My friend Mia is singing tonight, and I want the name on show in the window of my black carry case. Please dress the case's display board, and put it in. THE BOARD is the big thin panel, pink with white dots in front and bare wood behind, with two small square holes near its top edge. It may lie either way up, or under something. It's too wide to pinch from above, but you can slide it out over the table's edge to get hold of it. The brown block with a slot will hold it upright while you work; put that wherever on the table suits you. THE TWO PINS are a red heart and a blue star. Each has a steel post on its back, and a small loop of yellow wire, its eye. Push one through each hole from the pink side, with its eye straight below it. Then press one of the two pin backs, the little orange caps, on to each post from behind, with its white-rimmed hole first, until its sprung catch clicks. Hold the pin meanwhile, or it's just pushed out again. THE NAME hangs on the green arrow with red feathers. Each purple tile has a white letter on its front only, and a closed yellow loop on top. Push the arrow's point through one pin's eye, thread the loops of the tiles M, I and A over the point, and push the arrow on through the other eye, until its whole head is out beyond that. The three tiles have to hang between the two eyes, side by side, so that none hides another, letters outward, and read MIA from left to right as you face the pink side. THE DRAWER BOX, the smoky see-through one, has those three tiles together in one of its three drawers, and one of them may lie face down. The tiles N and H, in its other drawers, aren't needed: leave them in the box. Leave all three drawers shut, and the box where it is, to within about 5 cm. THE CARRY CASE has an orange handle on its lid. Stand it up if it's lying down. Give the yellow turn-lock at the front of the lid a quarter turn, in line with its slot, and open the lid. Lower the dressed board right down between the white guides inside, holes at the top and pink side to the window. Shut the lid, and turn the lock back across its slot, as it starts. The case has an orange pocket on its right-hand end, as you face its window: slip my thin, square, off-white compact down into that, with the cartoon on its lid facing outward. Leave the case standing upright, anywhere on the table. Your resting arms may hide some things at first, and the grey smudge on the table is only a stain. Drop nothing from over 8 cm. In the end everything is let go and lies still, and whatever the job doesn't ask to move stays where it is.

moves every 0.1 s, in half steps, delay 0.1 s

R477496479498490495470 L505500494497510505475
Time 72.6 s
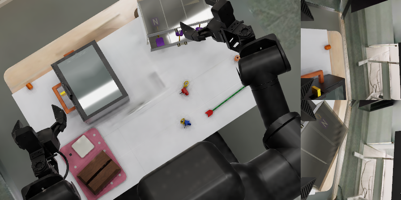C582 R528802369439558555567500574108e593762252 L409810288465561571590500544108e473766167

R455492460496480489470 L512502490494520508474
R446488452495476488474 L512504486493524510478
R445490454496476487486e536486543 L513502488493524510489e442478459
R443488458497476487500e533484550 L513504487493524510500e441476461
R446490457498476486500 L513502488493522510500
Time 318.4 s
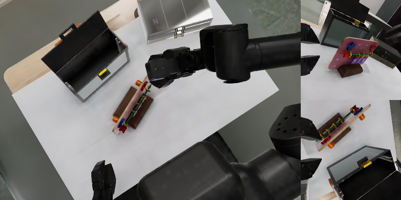C582 R499790313455589499471487595039e607723310 L464805244495544590558574467025e411716156

R475494478501474494500 L479506476
R472496470500466491500 L496502494
R465498467500464491500
R464500466500464491500
R466500465500462491500
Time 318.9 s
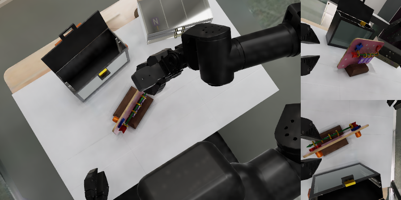C582 R493790305464592486445491583039e597720316 L460806240494545589558574467025e411711152

R468500466500462491500
R480500483501478494500
R480502486500482496500
R479502480500478496500
R478500478501478494500
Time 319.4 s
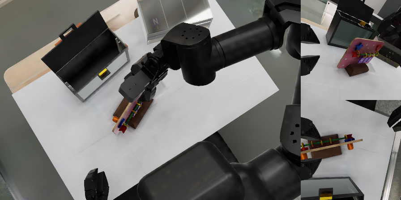C582 R487790298475594478426496567039e586717321 L460806240494545589558574467025e411711152

R488500489502486496500
R488500492501488498500
R489502490499488497500
R486500488499488497500
R487500491501488498500
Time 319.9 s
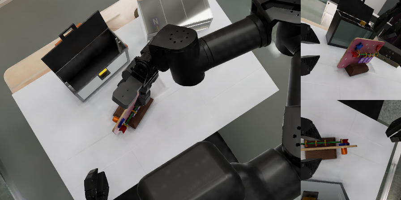C582 R484790294481595474418499557039e580715322 L460806240495545589558574466025e411711152

R487500491502488496500
R489500490500488496500
R490500493501492498500
R496500500
hold
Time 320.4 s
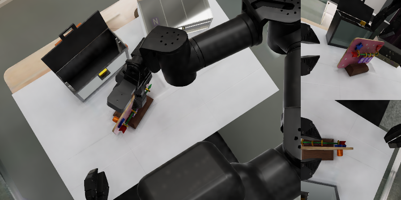C582 R482790292486595473413501550039e575715323 L460806240495545589558574466025e411711152

hold
hold
R501518503500500500486
R505532503500500500486
R509530500498500499489
R509524500
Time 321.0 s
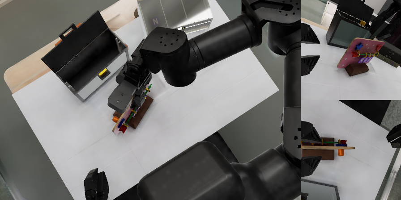C582 R483794292486595473413501550028e575716323 L460806240495545589558574466025e411711152

R505522503
R506522501500502500500
R504520502
R504516502
R504514502
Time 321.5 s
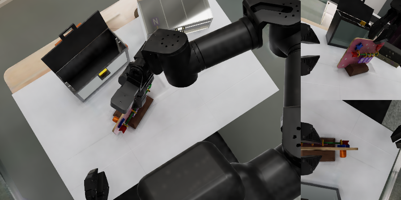C582 R483798293485595473414501550026e576717322 L460806240495545589558574466025e411711152

R503516499
R503518499
R503512499500500500474
R501504498500500500474
R501502498500500500482
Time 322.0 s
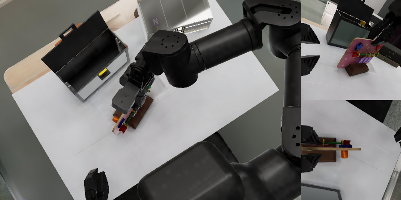C582 R484801293485595473414500551012e577718321 L460806240495545589558574466025e411711152

R501502498500500500494
R501502498500500500494
R501502498500500500494
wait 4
R501488498
R501474498
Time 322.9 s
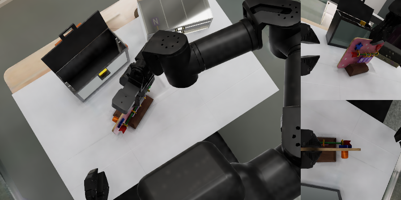C582 R484801293485595474414500551006e577718321 L460806240495545589558574466025e411711152

R498464499
R498460499
R497444501
R496428503
R480414517501504503494
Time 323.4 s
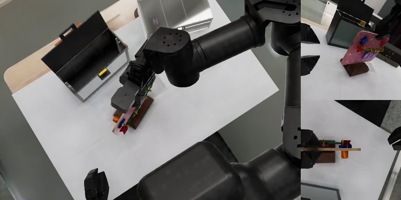C582 R485792292486595473414502551006e576715323 L460806240495545589558574466025e411711152

R473412527501508503494
R464410531503510504494
R462408530501510503494
R461408532501510503494
R462410535503512504494e470474505
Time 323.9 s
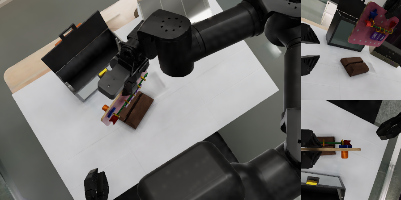C582 R479771298484595474418502557006e572707325 L460806240495545589558574466025e411711152

R461418536501512503494e469476504
R457428536501510503494
R454442542501510503494
R453452544501510503494
R451470549501510503494
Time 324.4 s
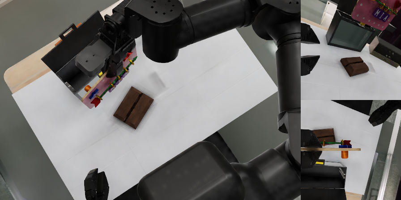C582 R470755307482595476424502565006e564700326 L460806240495545589558574466025e411711152

R447478552501510503494
R447490552500510500494
R447492552500508500494
R466494532
R474502525502504501494
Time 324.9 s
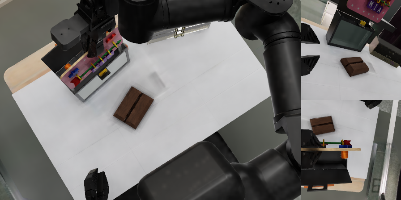C582 R458752319479595478429501571006e555698325 L460806240495545589558574466025e411711152

R472508524502504501494
R480506517
R492514507
R497522501
R498524499
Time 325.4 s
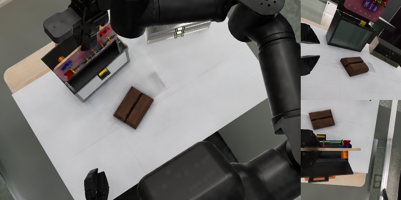C582 R454755324478595479431500573006e551698324 L460806240495545589558574466025e411711152

R498512499
R498508499
R498510499
R498514499
R498514499
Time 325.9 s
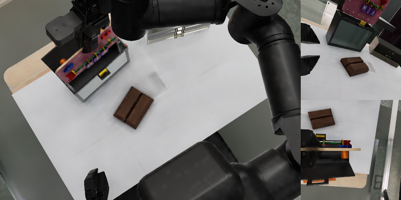C582 R454760323479595479431501573006e552700323 L460806240495545589558574466025e411711152

R497512501
R499508502
hold
Re499510497
Re499508497
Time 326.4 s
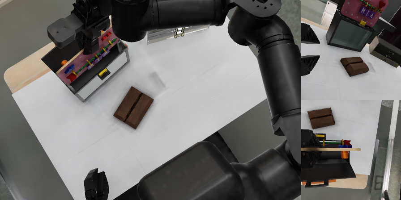C582 R455762324479595479431501573006e552702323 L460806240495545589558574466025e411711152

R496498496
R496496496
R497494496
R496494498
R496494498
R496494498
R496494498
R496494498
R496496498
R498496499
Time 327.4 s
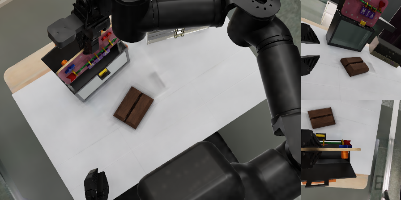C582 R454762323479595479431501572006e552703323 L460806240495545589558574466025e411711152

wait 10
R499502502
R498504504
R497506505
R498508504
R499512502
R500514500
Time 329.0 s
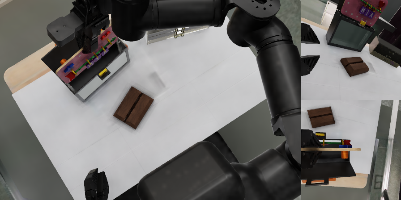C582 R454762324478595479431500572006e552703323 L460806240495545589558574466025e411711152

R500516500
R500516500
R500516500
R501516498
R501516498
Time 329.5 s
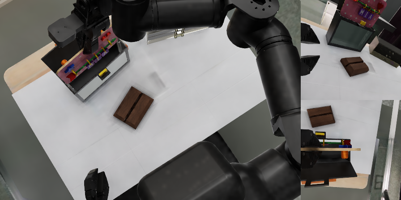C582 R454765324478595479431500572006e552704323 L460806240495545589558574466025e411711152

R500516500
R500512500
R499508502
R499506502
R499506502
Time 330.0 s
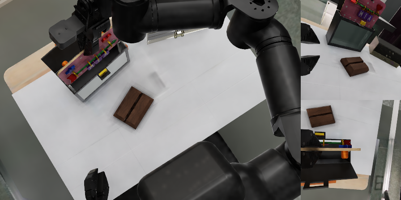C582 R454767324478595479431501572006e552705322 L460806240495545589558574466025e411711152

R499504502
R499504502
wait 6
R502514501
R502526501
R502538501
R504544502
R503552499
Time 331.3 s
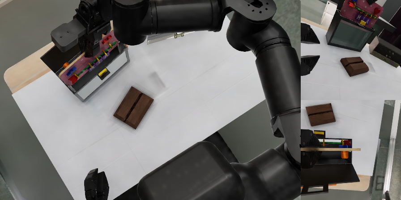C582 R454773324478595479431500572006e552708322 L460806240495545589558574466025e411711152

R503556499
R501558498
R501558498
R502558496
R504554497
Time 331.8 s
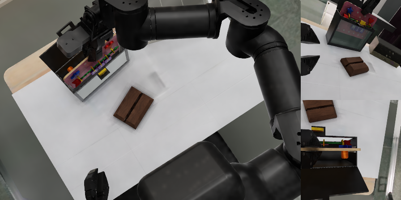C582 R454786324478595479431500572006e552714320 L460806240495545589558574466025e411711152

R502536496
R502530496
R502530496
R502530496
R502524496
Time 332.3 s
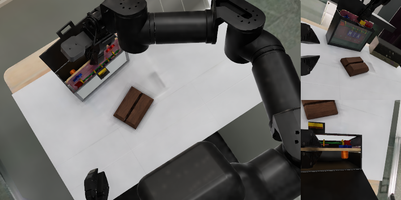C582 R454795324478595479431500572006e551718318 L460806240495545589558574466025e411711152

R502516496
R502514496
R502514496
R502516496
R503514495
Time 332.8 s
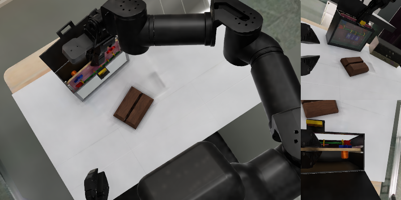C582 R454799325478595479431500572006e551720317 L460806240495545589558574466025e411711152

R503514495
R502508496
R502504496
R502502496
R502502496
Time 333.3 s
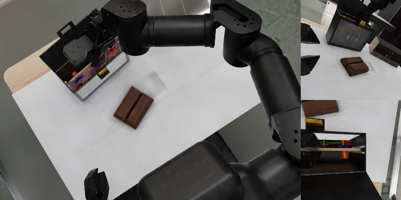C582 R454801324478595479431500572006e551721317 L460806240495545589558574466025e411711152

R502500496
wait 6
R501500498498500499514
R501500498500500500510
R500500500500500500508
hold
hold
hold
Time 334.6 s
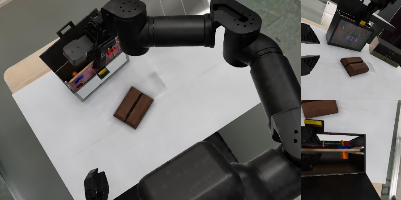C582 R454801324478595479431501572015e551720317 L460806240495545589558574466025e411711152

hold
R499470502
R500440500
R495430506505492503540
R493440510510486503540
R492458512516478499540
R490468511521472499535
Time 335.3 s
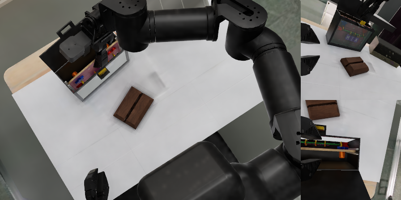C582 R454789325480596481426498567048e551715319 L460806240495545589558574466025e411711152

R488472510522468500524
R490474511522468500514
R490474511522468500505
R491474509522468500500
R489472508522468500500
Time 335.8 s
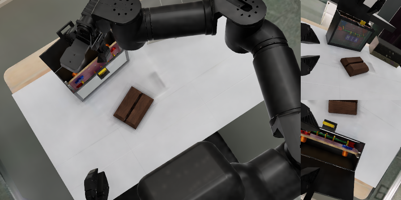C582 R452783327484599495410487543077e550708321 L460806240495545589558574466025e411711152

R488472510522468500500
R488472510522468500500
R491472509523468498500
R491472509521468497500
R488472510521468499500e497488501
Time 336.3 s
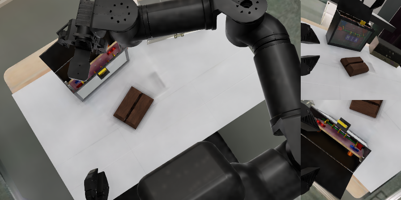C582 R449777330484598510402483512077e549702322 L460806240495545589558574466025e411711152

R488474514522468500500e499490502
R487476512520468501500
R487478513522470500500
R486476518522470500500
R485480512521468499500
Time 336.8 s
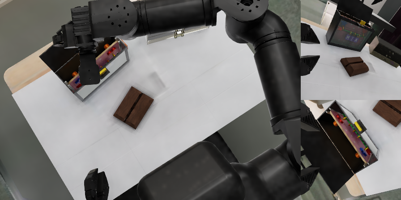C582 R447771333479595523403484480077e548698322 L460806240495545589558574466025e411711152

R485478517522470500500
R484482519522468500500
R482482518522468500500
R484484519521472499500
R485486512516476499500
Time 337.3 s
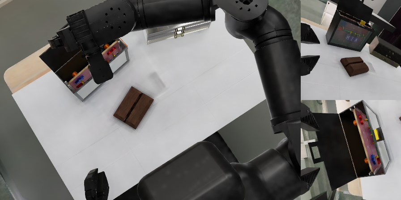C582 R443767336471589534413491451077e546692322 L460806240495545589558574466025e411711152

R487488512513482500500
R494492508509490500500
R495494506507490499500
R489494508509484500500
R488490510512484499500
